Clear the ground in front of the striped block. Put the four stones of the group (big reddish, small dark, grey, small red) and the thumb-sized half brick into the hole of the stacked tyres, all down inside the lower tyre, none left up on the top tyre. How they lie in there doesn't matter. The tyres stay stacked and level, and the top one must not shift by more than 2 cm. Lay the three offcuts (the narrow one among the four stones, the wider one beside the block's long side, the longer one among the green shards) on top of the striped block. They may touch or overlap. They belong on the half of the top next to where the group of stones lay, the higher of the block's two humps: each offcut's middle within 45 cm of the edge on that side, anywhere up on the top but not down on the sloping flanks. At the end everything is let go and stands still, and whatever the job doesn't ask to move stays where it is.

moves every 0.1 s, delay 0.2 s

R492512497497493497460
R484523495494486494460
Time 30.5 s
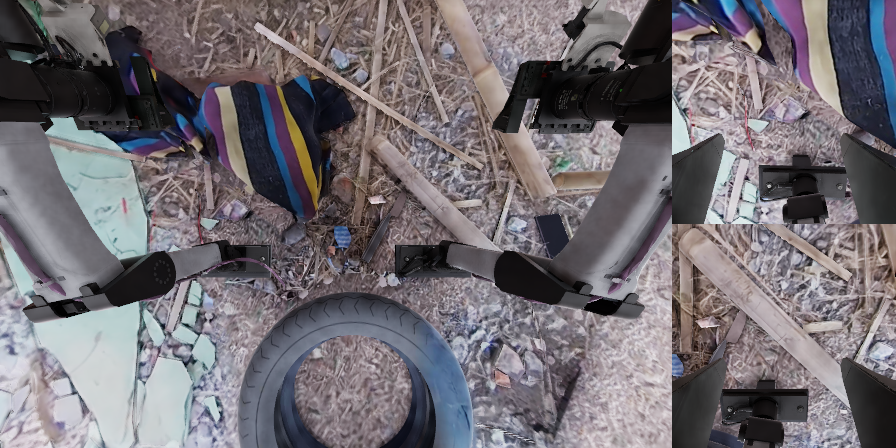C587 R581615303501587549600499499087 L409613305499587549600502500087

R478531493493480491474
R479531492494478490500
R481530491495478490500
R482530491495478490500
R481530491495477490500
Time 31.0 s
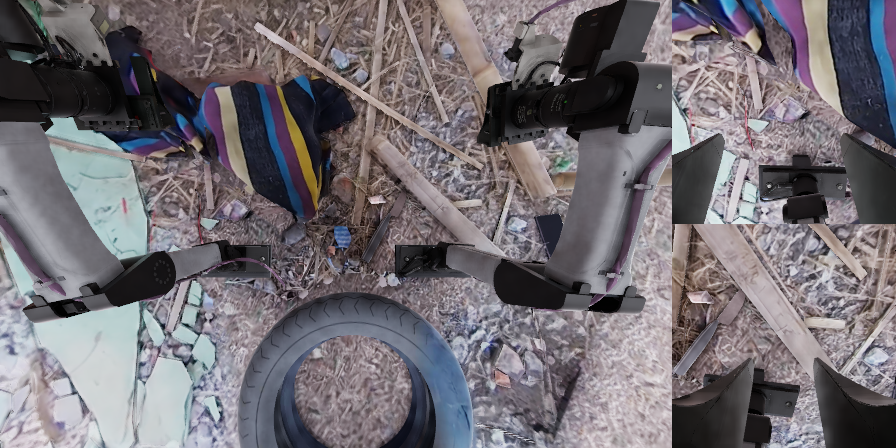C587 R572628300496592539597494524045 L409613305499587549600502500087

R481531491495476490500
R481531492496476491500
R481531491496476492500
R481531491496476492500
R480531491496476493500
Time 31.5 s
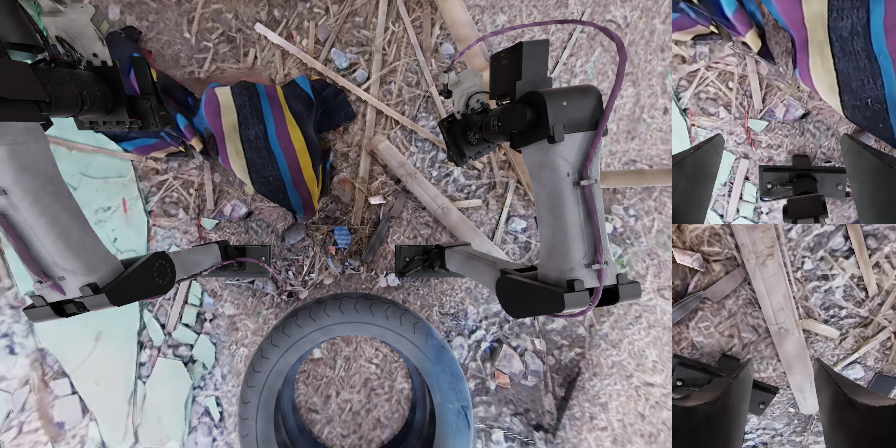C587 R562643296494596528583490554045 L409613305499587549600502500087

R480531491496476494500
R480532491496476494500
R480534491496475495500
R480535491496475495500
R480537491495475495500
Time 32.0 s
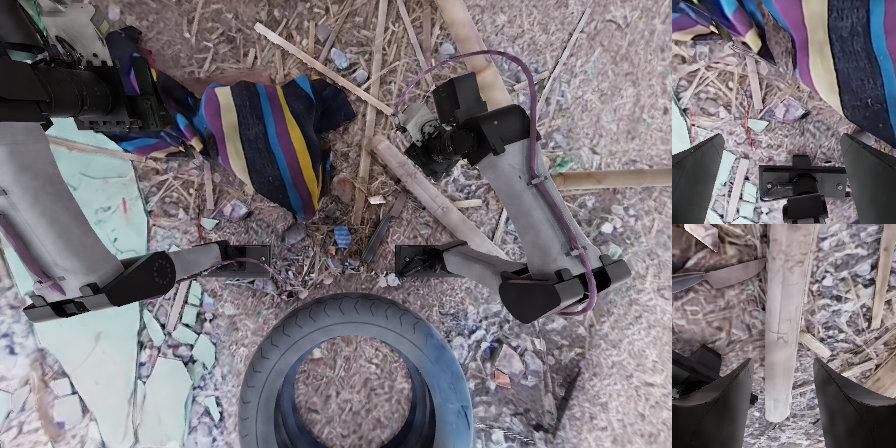C587 R553655292492598520563489577045 L409613305499587549600502500087

R479537490495476496500
R479537489495475497500
R478536488495475497500
R477535487495474498500
R476535486494474499500
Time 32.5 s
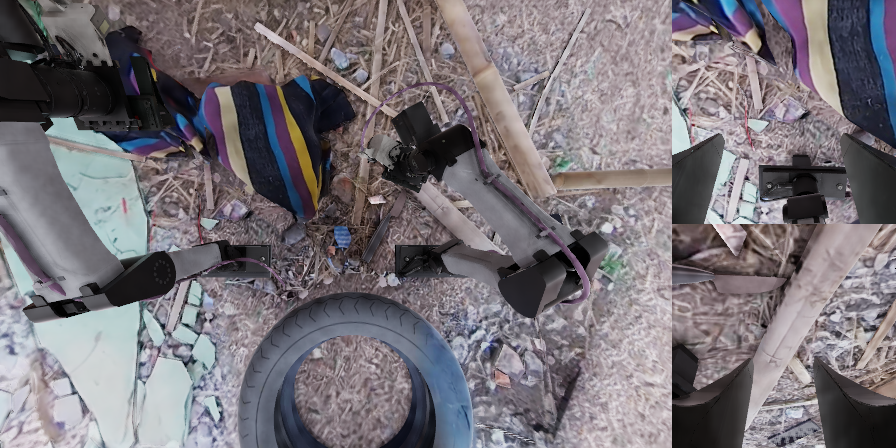C587 R543671288492599512531491595045 L409613305499587549600502500087

R476536485494474499500
R475536485494473500500
R484525488495481500500
R488524490496484501500
R488524492497487501500
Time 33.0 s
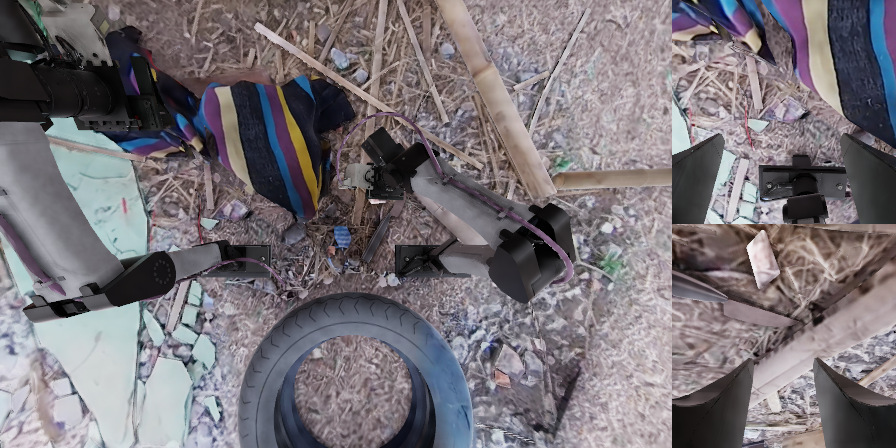C587 R534684283492600503499497600045 L409613305499587549600502500087

R488526490496487501500
R493519490496490500500
R496516493497493501500
R496516495498496501500
R497517495497497500500
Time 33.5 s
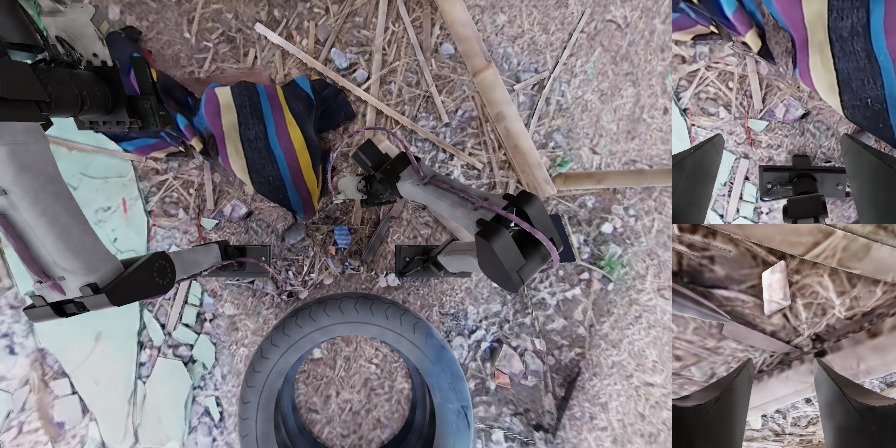C587 R531691282490600501486498599045 L409613305499587549600502500087

R498516494497497500500
R498514495498497500500
R498513494498497501500
R499513494498497500500
R499513494498498500500
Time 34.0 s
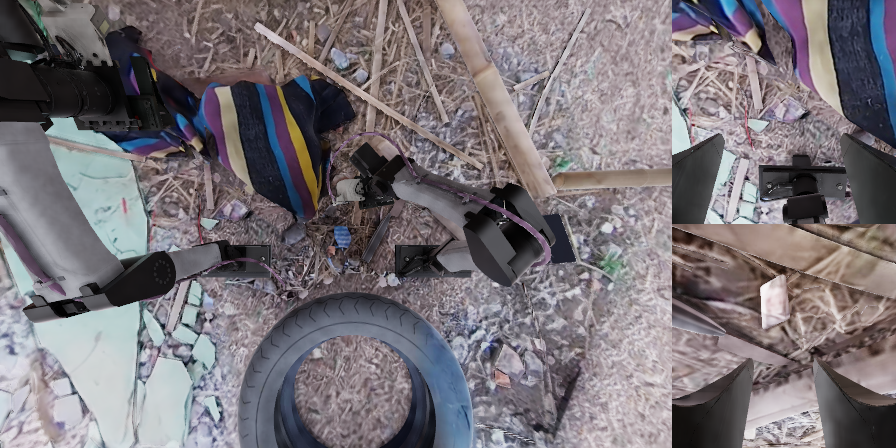C587 R530696282490600500484498599045 L409613305499587549600502500087

R499510495498498500500
R500507495
R499504496
R499504496
R499504496
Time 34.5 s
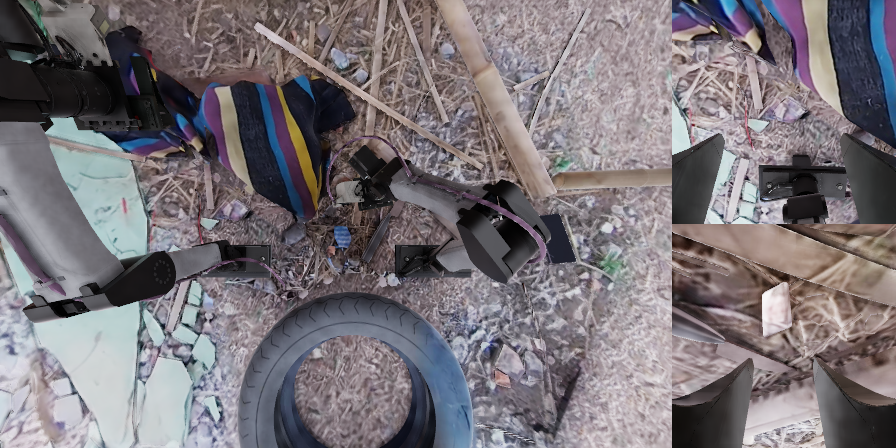C587 R530698282490600500483499599045 L409613305499587549600502500087

R499504496
R499504496
R500503497
hold
hold
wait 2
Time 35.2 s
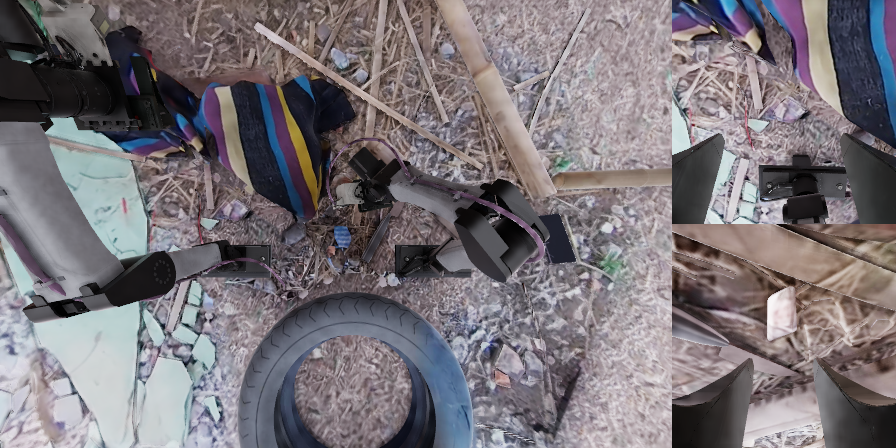C587 R530699281490599498482500598045 L409613305499587549600502500087

R500510499
R500518499499500500500
R503517496
R503516497
R501514500
R501514500
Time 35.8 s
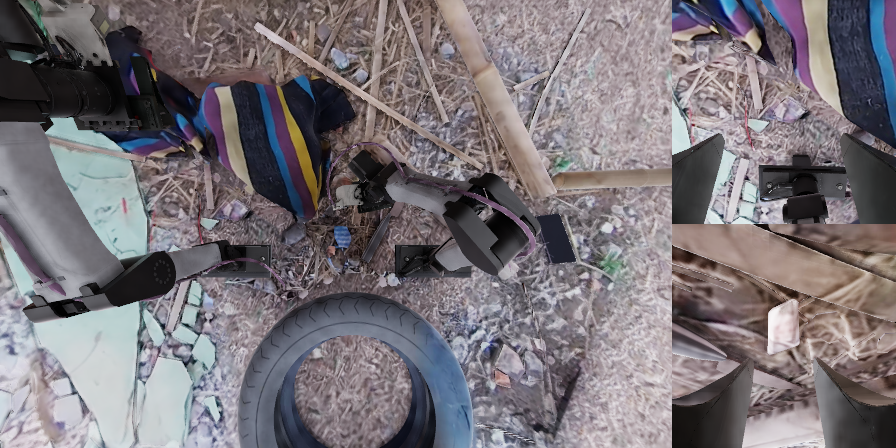C587 R530704280490599498482500598045 L409613305499587549600502500087

R502512498
R502508499
R501507500
R501507500
R501508500
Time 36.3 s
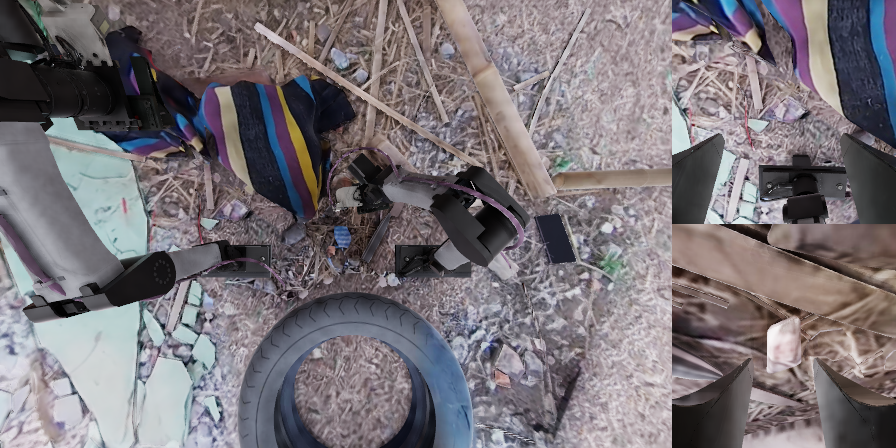C587 R530709280490599497482501598045 L409613305499587549600502500087

R501508499
R501506500
R501503499
hold
hold
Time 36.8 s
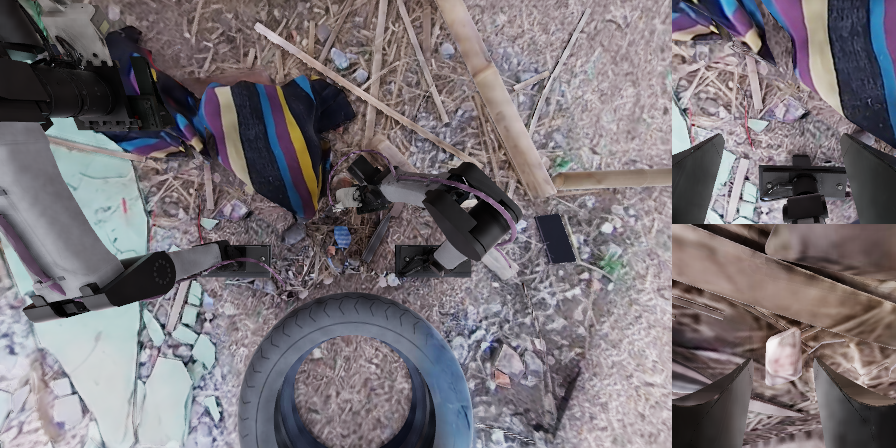C587 R530712280490599497482501598045 L409613305499587549600502500087

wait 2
R500500500500501500464
R500500500500501500464
R500500500500500500480
R501500500500500500483
R500500500500500500483
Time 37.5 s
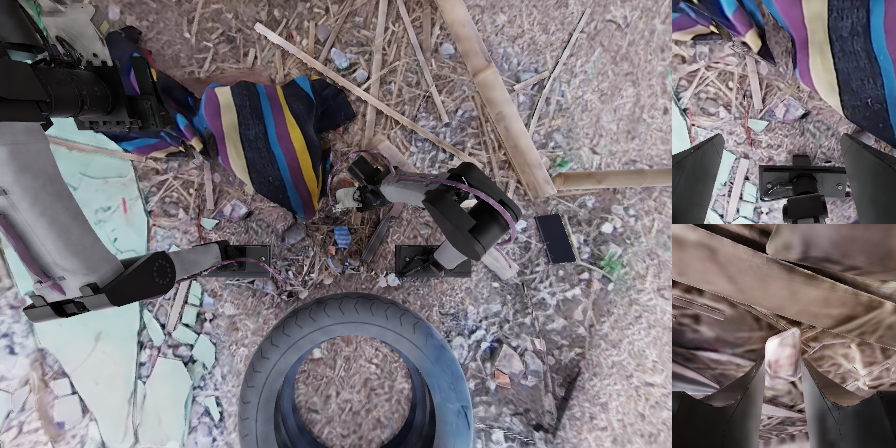C587 R530712280490599497482501598027 L409613305499587549600502500087

R500500500500500499483
R499488503501500501490
R497476505502500502490
R496463505502500502490
R492454508503500503490
R489465512504500504490
R488478513505500505490
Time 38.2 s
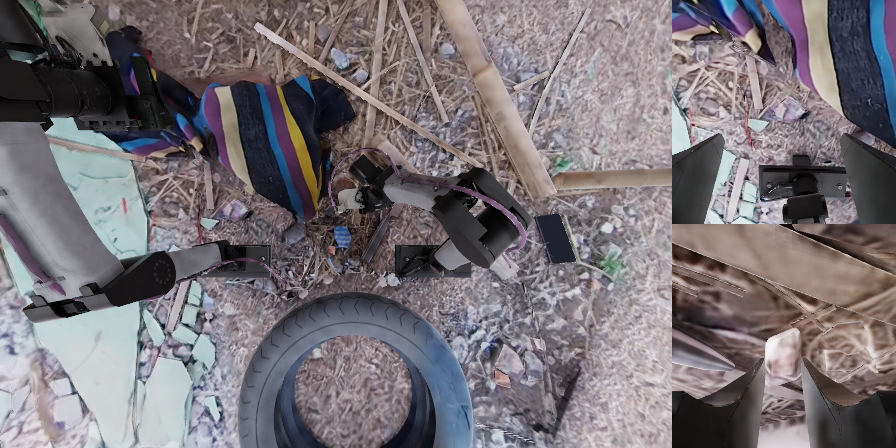C587 R532705278493600494482505598027 L409613305499587549600502500087

R492488510504500503490
R494490508503500503490
R493490508503500503490
R494490508503500503490
R493491507503500502490
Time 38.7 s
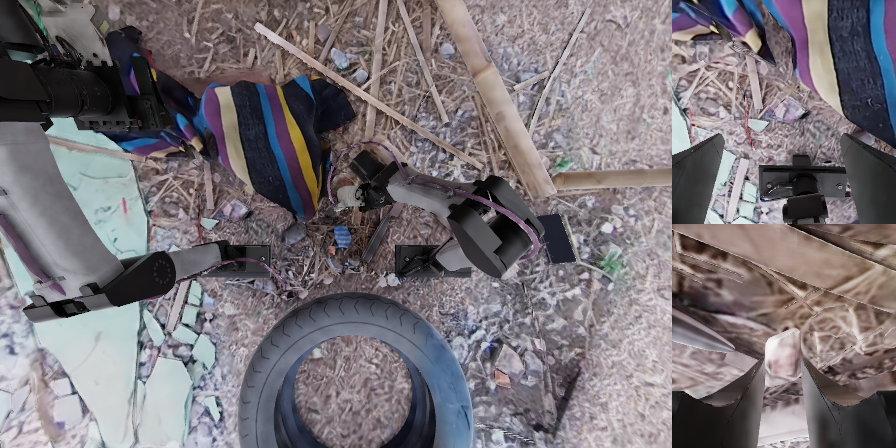C587 R531702279491600496482503598027 L409613305499587549600502500087

R495494505
R498497503
hold
hold
R497491490500499500490
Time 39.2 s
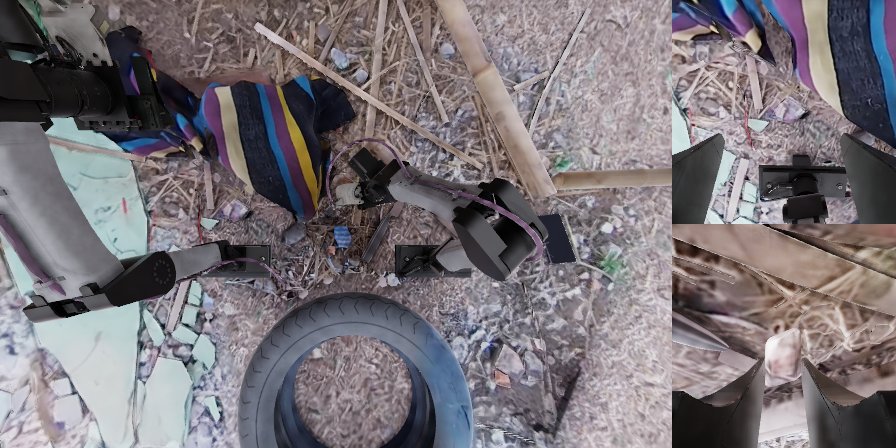C587 R529700281489599498482500598027 L409613305499587549600502500087

R495483478499497499490
R492478470500496500490
R492478468500496500490
R495479466499497499490
R497481465498498498490
R496481466499498498490
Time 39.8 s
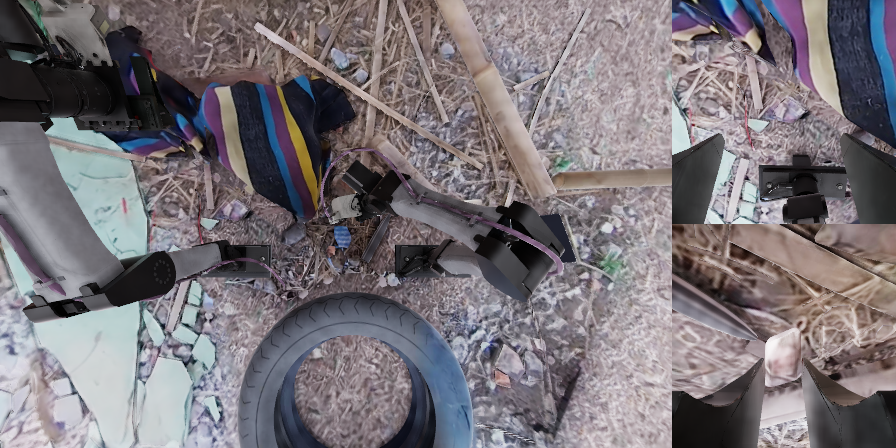C587 R526690269490599496472501596027 L409613305499587549600502500087

R494480467499498499490
R492478469500498500490
R491477469500498500490
R492477469499498500490
R493478469499498500490
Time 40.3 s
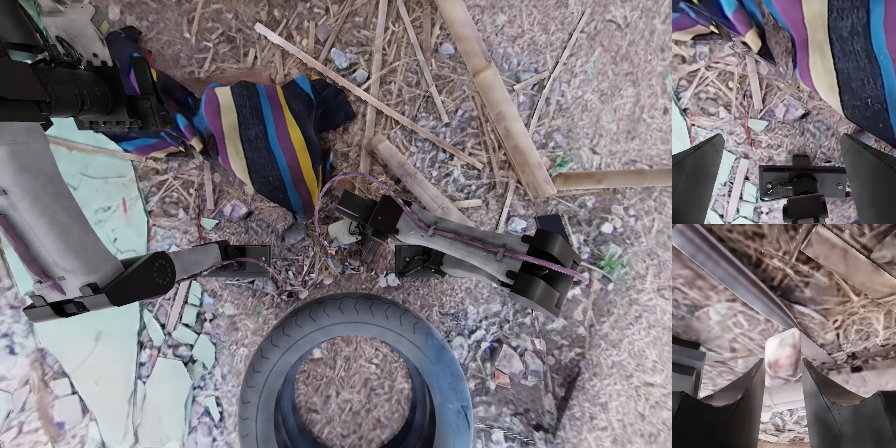C587 R524680255492599493464503593027 L409613305499587549600502500087

R493478468499498501490
R493478467499498501490
R493478466499498501490
R493478466499499501490
R494478465498499501490
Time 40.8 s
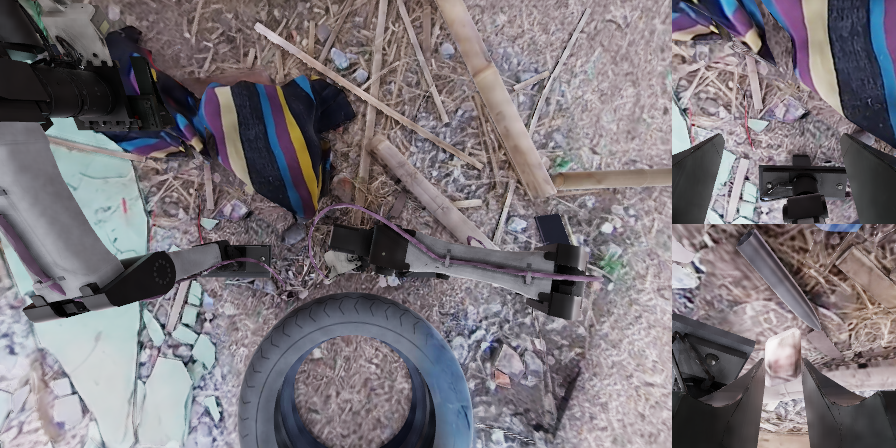C587 R521670241493599492455504589027 L409613305499587549600502500087

R494478465498499501490
R495479465498498501490
R495480464498498501490
R495481463498498501490
R495483462498498500490
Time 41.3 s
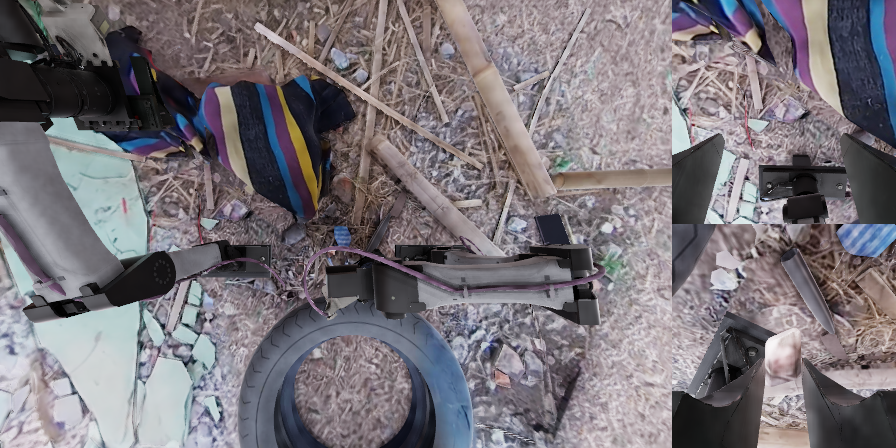C587 R519660226492599490447504585027 L409613305499587549600502500087

R496486462499498499490
R496488461499498498490
R496490461500498499490
R495491461500498499490
R496494461501498499490
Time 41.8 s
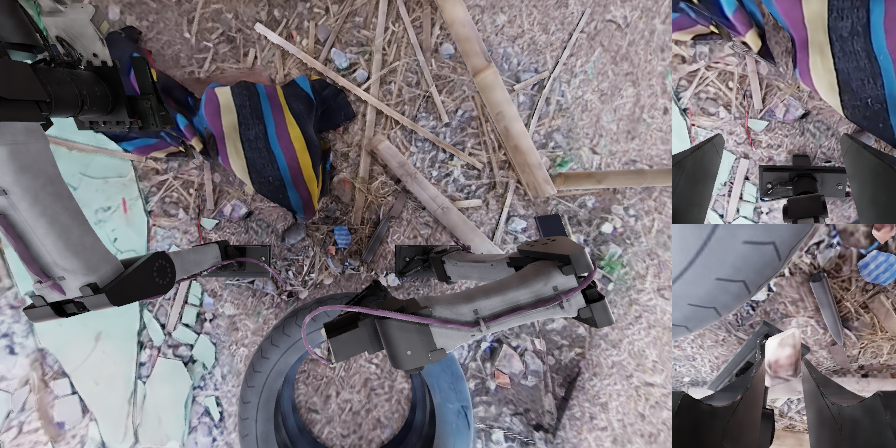C587 R517651210490599487439504579027 L409613305499587549600502500087

R496496461501499499490
R496499460501499499490
R495501460502499499490
R495505461503498500490
R495509461503498500490
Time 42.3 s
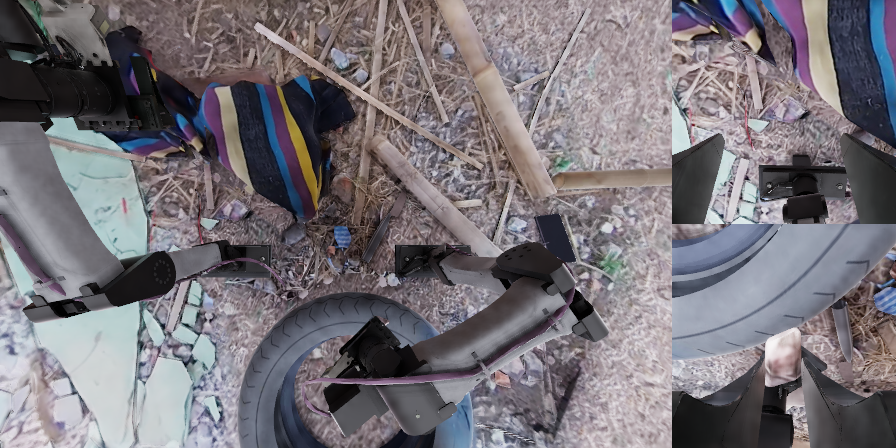C587 R516647192491598484433506574027 L409613305499587549600502500087

R495513462503498500490
R494516461503498501490
R494521462503498501490
R495525463503498501490
R495530467504498500490
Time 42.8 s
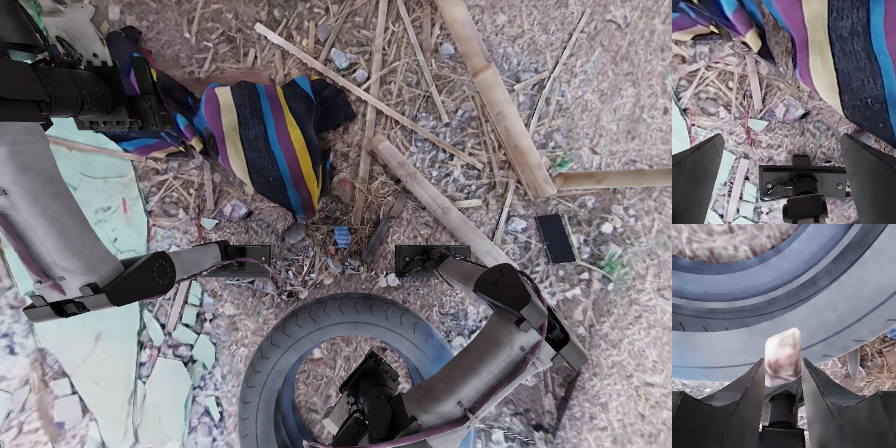C587 R516651175492598484427505568027 L409613305499587549600502500087

R496534470504497500490
R497537473504497500490
R498540476504497500490
R500544481505497500490
R502548485506497499490
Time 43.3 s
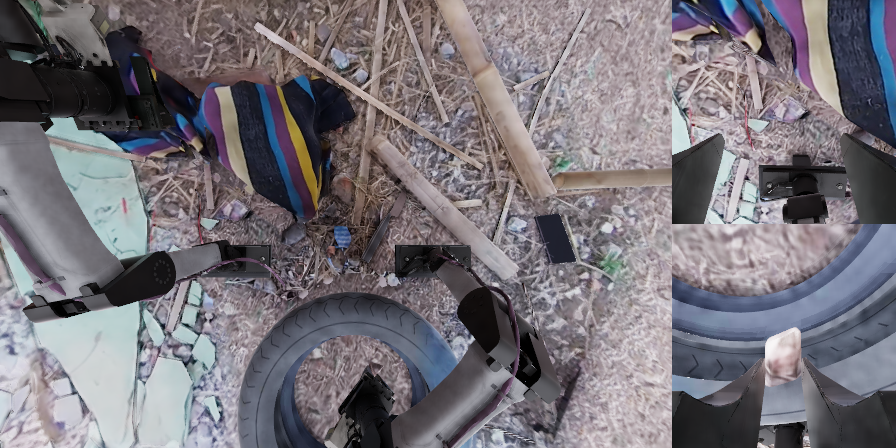C587 R515661162492598484422504563027 L409613305499587549600502500087

R505552491508497498490
R506555493508498498490
R506556496508498498490
R506556498508498498490
R507556500508498498490
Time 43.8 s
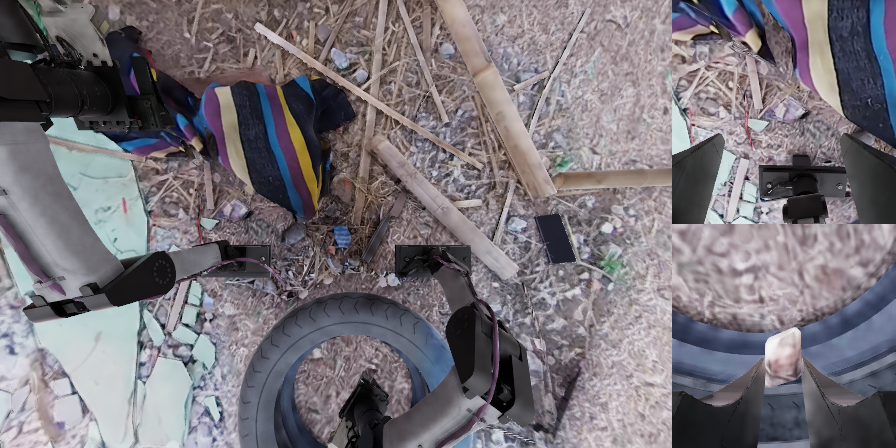C587 R515676153492598484419503558027 L409613305499587549600502500087

R507557501508498498490
R506543505508498498490
R506541508507499498490
R504539507506499499490
R505541508506499499490
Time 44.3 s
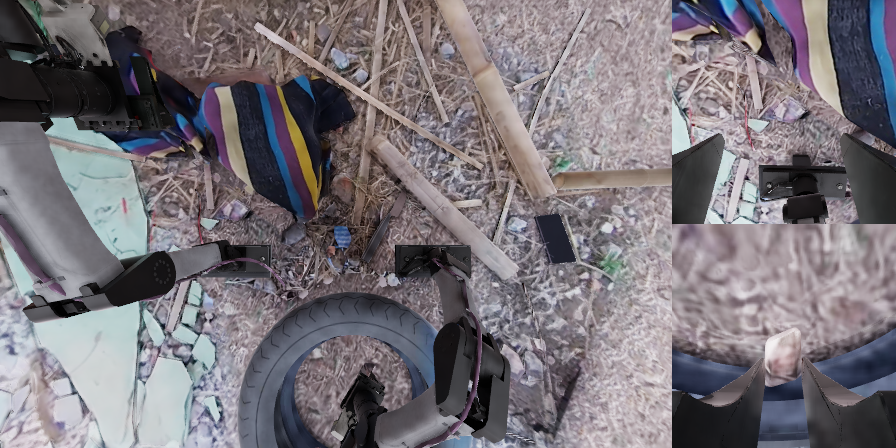C587 R516691150494599486417503556027 L409613305499587549600502500087

R507535511507499498490
R506531512507499498490
R504528510506500499490
R504529510506500499490
R505529512506499499490
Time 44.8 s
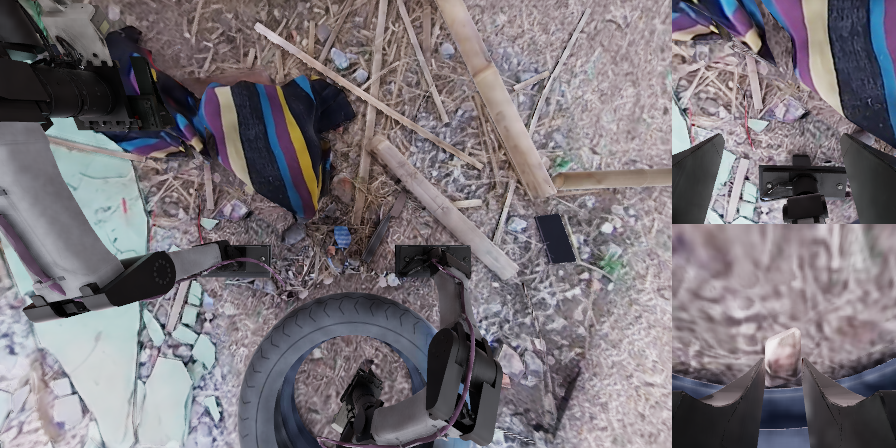C587 R516698149494599486417503555027 L409613305499587549600502500087

R505528512506499499490
R505527512506500499490
R505527512506500499490
R506527513506500499490
R506524513506499499490
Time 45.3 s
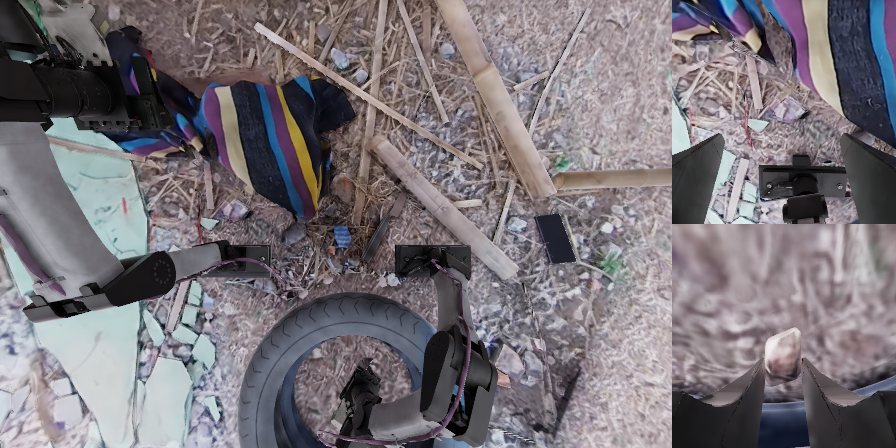C587 R516702148494599487417503555027 L409613305499587549600502500087

R506521513506499499490
R505519512506500499490
R505518512506500499490
R505518512506500499490
R505518512506500499490
R504515510505500499490
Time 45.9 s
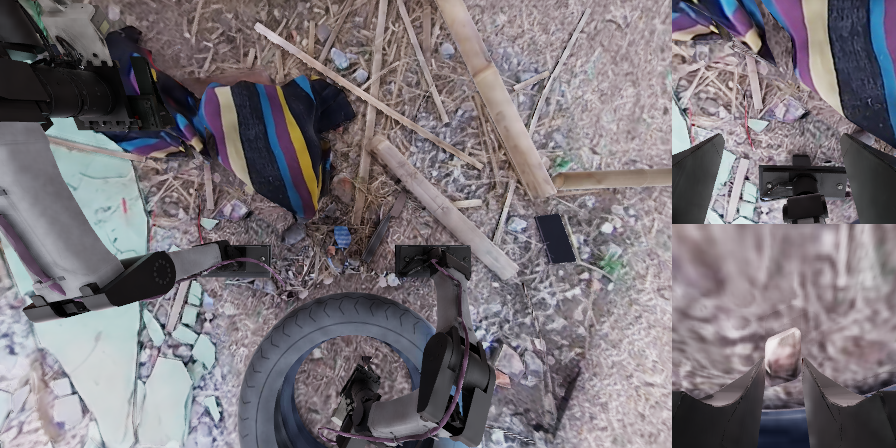C587 R516705149495599488417502555027 L409613305499587549600502500087

R502508506
R500502502
hold
hold
hold
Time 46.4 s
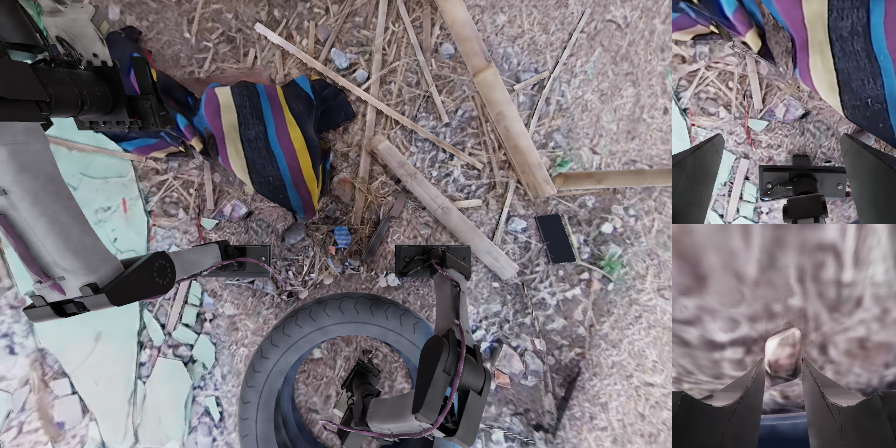C587 R517708152496600492417501555027 L409613305499587549600502500087

hold
R500500500499500500533
R500500500499500500532
R500499500500500500524
R500498499
R499498498
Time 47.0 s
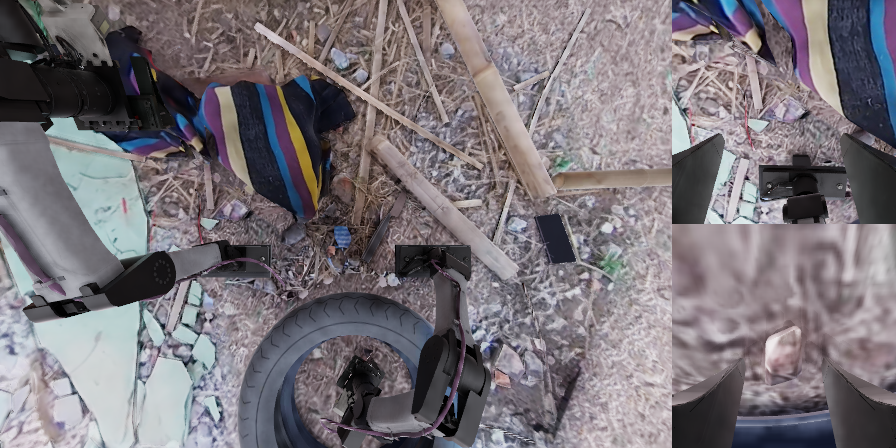C587 R518709152496600492417501555058 L409613305499587549600502500087

R499498498
R498484496498500501500
R496471494496500502500
R495457494496500503500
R492446492495501504500
R489442494494503504500
R487445497495505504500
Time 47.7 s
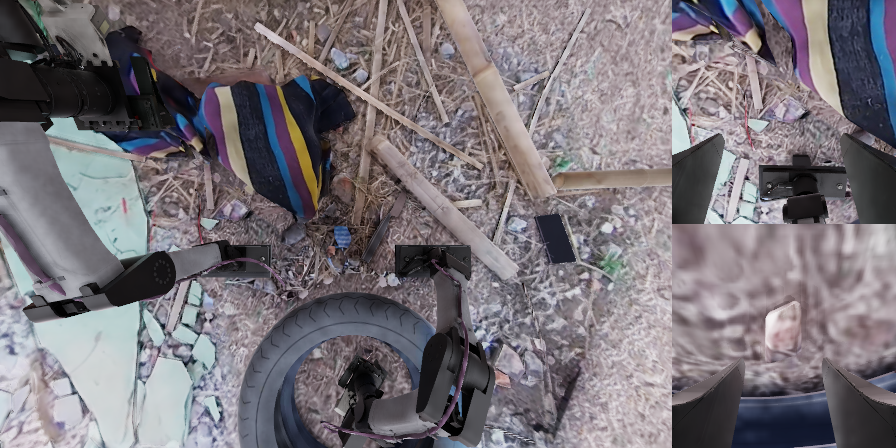C587 R519701154497600495417501555058 L409613305499587549600502500087

R486447502496507504500
R483449505496509504500
R481449507496511505500
R481449507495511506500
R481449508494511506500
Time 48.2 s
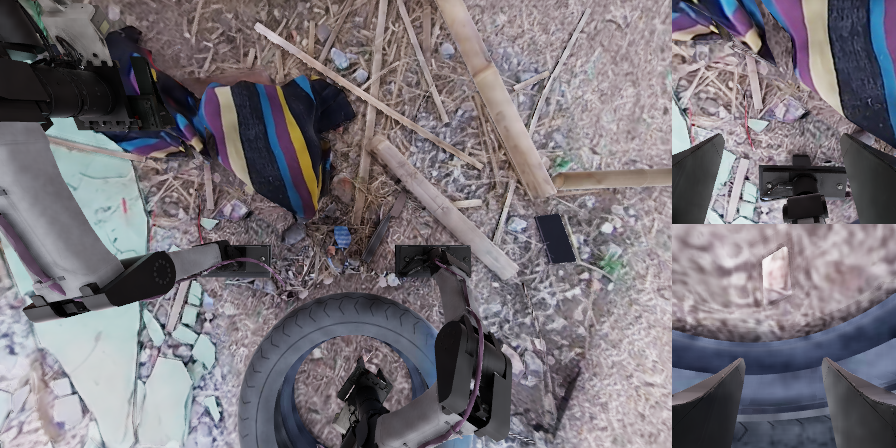C587 R517684157497600496420500560058 L409613305499587549600502500087

R481449511495511506500
R481450514495511506500
R481451516495512506500
R482454519495512506500
R482455522495513505500
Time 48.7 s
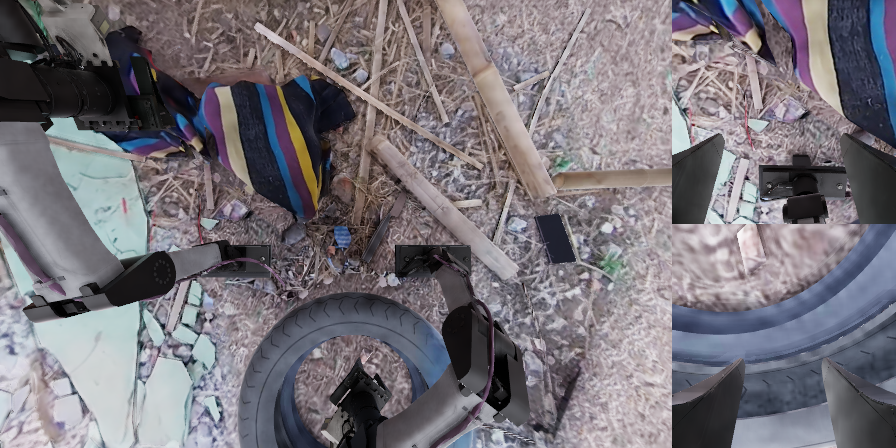C587 R513667163493600495428498569058 L409613305499587549600502500087

R483460527495513505500
R482463530495513505500
R484468534495513504500
R485472536496513503500
R486478538496513502500
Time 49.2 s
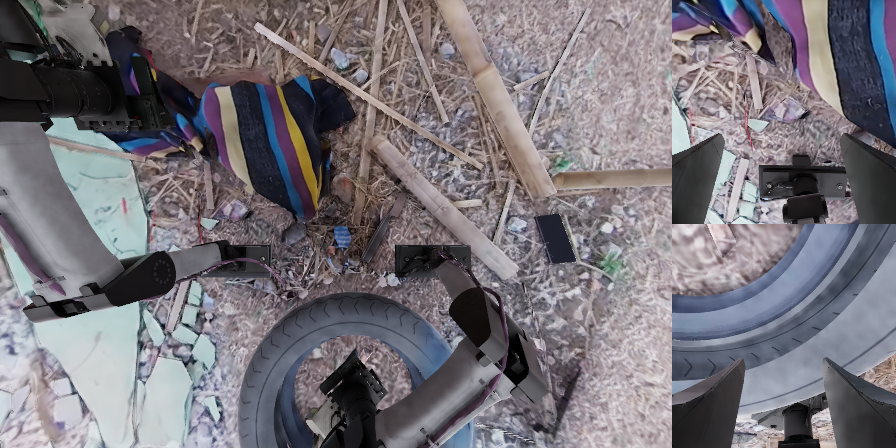C587 R508655175490599495439498580058 L409613305499587549600502500087

R488483539496512501500
R491489541497512500500
R494493542497511499500
R495497542497510498500
R495499541497510498500
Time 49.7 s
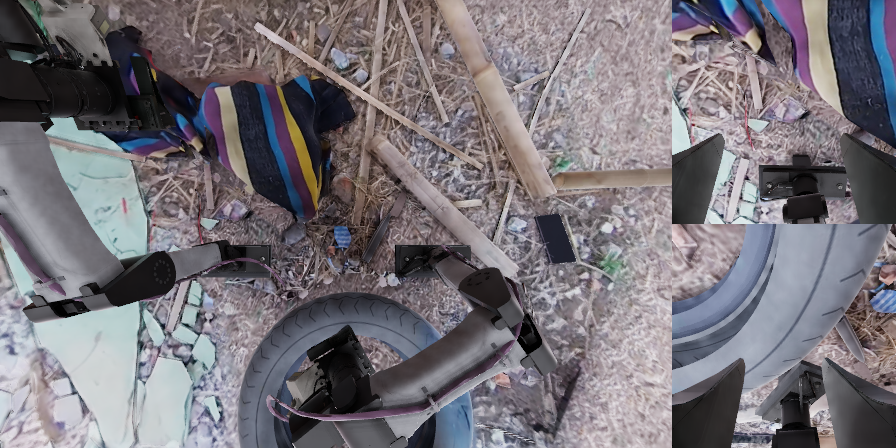C587 R502650192487599495456499590058 L409613305499587549600502500087

R494503540497510498500
R494505539497510498500
R493508538497511499500
R492510537497511500500
R492514535498511500500
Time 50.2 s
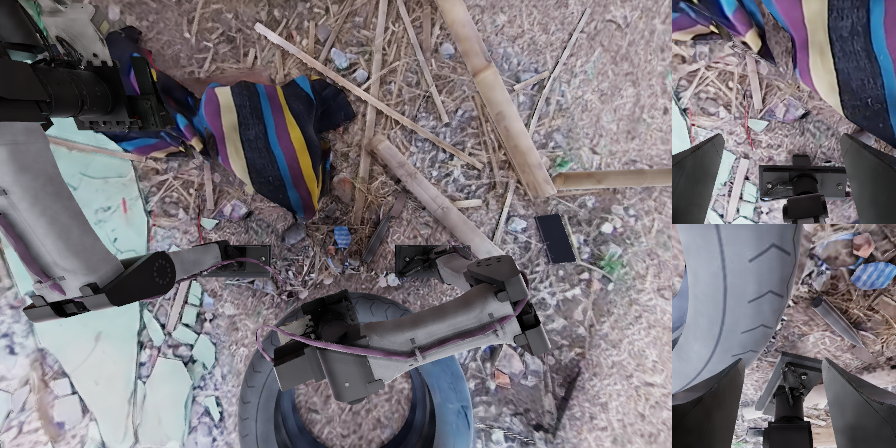C587 R498653210490599497473501596058 L409613305499587549600502500087

R493517533498512500500
R493522530498512500500
R493526528498513499500
R494530525499513498500
R495535524499513497500
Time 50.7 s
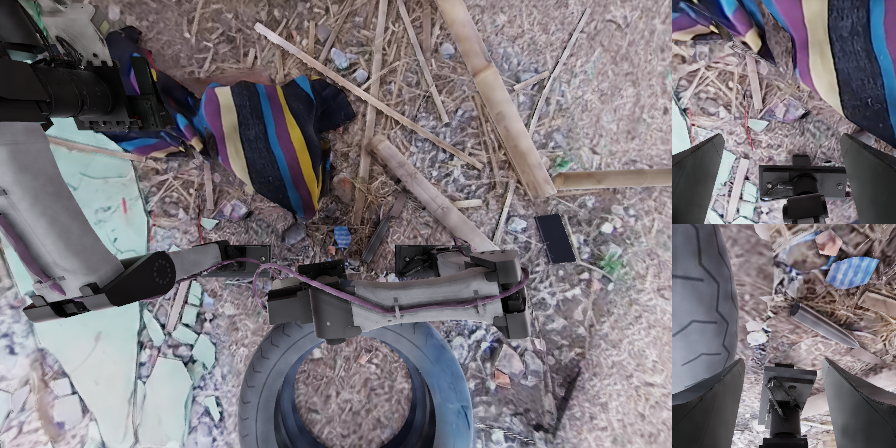C587 R494660224488599498490501599058 L409613305499587549600502500087

R496539521499514497500
R497540520499515497500
R497541518499515497500
R498542517499514497500
R501529511500510497500
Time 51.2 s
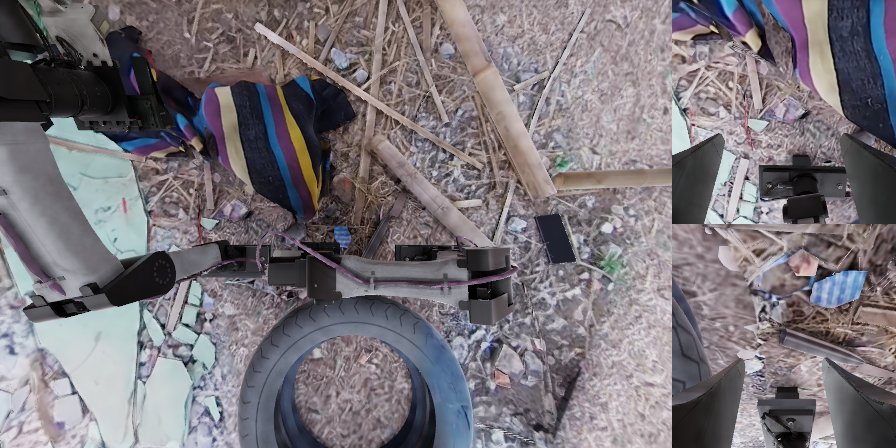C587 R490675232488599500506501600058 L409613305499587549600502500087

R502526509500509497500
R499525509500508499500
R501528510500508498500
R505521508500507497500
R504517506500505497500
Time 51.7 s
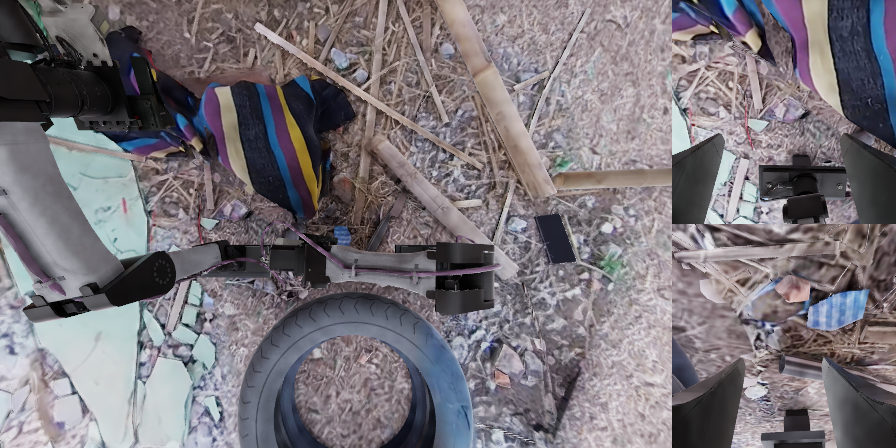C587 R489686236488599500516502599058 L409613305499587549600502500087

R502516505501504499500
R502517505501504499500
R504516505500503498500
R504514505500503498500
R503514505500503498500
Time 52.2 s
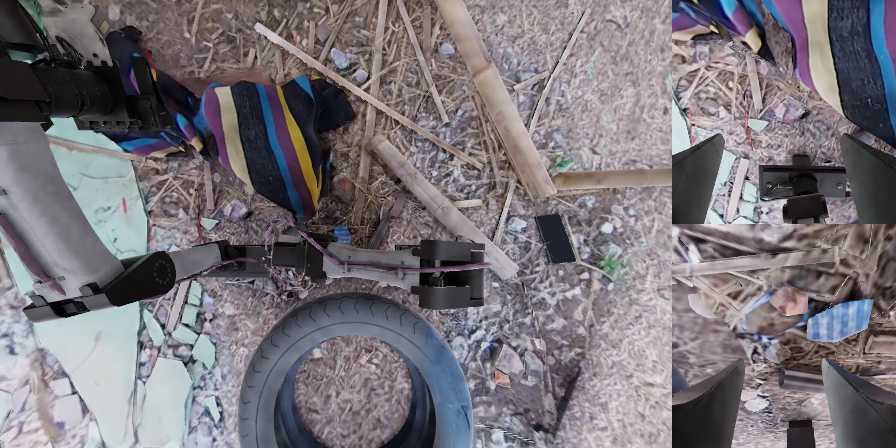C587 R489692236489599501518501598058 L409613305499587549600502500087

R504514505500503498500
R503514505500503498500
R504510505500503498500
R504507504500503498500
R503506504500503499500
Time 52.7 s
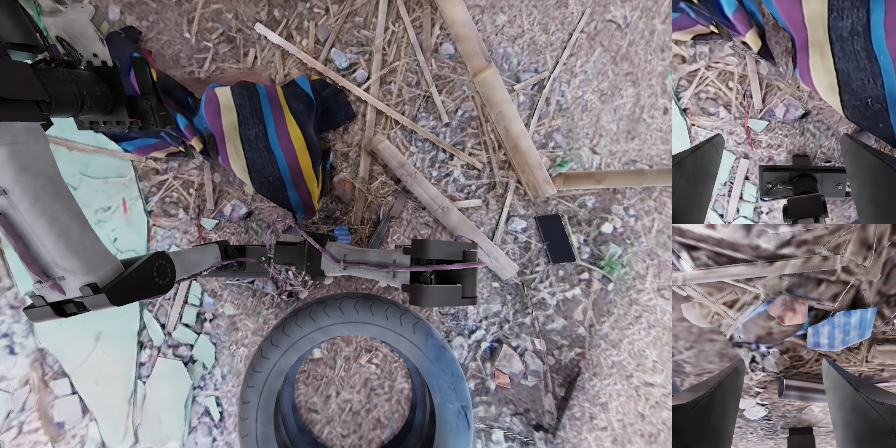C587 R489695236489599501519501598058 L409613305499587549600502500087

R503505504500503499500
R503505504500503498500
R503505504500503498500
R503504503
R502502502
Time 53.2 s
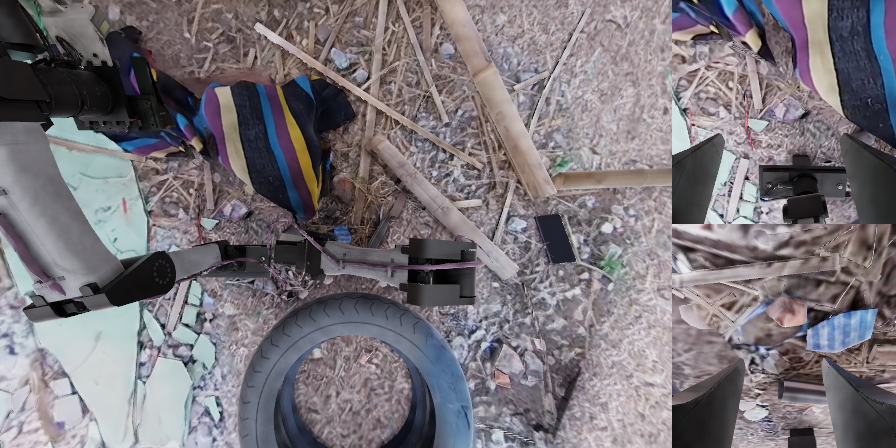C587 R489696237490599501520501598058 L409613305499587549600502500087

hold
hold
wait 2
R500512500500504500500
R500522500501507500500
R502521500500507499500
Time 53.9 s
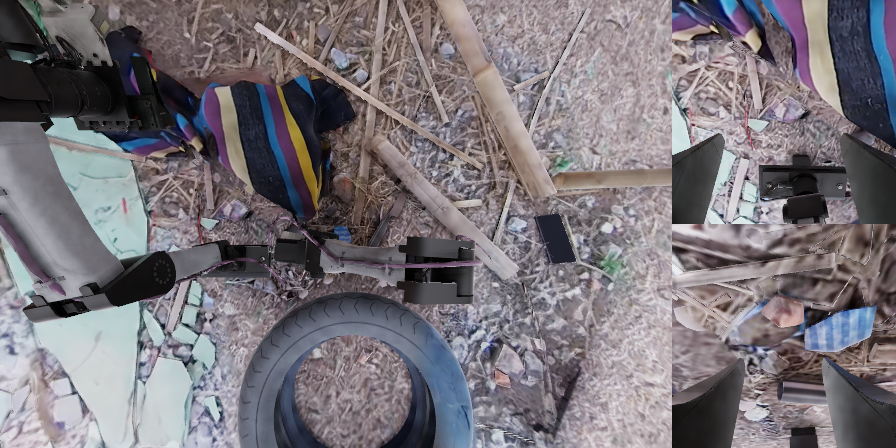C587 R489697237490599501522501597058 L409613305499587549600502500087

R503518500500505499500
R499514500
R499514500
R501513500
R501511500
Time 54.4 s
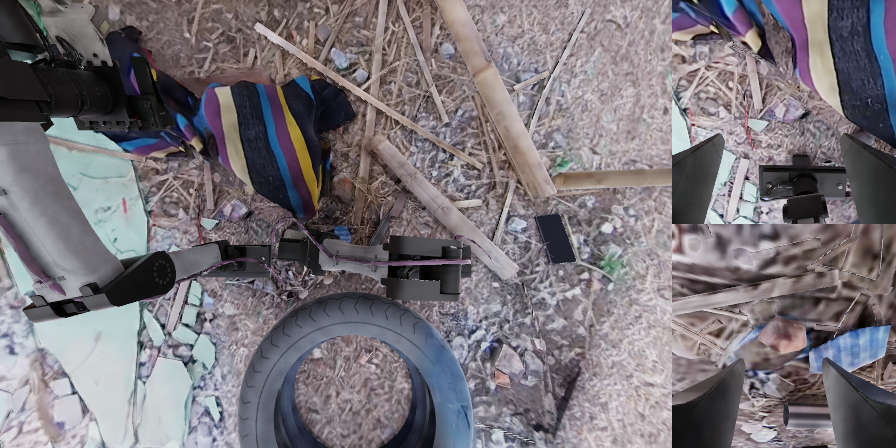C587 R489706237490600502528501596058 L409613305499587549600502500087

R500509500
R499508500
R499508500
R499508500
R500505500
